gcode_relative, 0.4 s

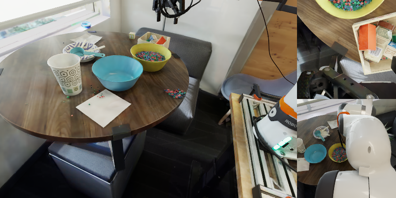R 536 -247 150, -12 8 -99, 94 -31 -14, 89. Camera 372 517 365, 19 -72 -67, -93 -34 10

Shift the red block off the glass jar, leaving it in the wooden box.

G91 G1 X6.6 Y-8.1 Z-2.5 A-1.0 B1.2 C-6.6 S89.4
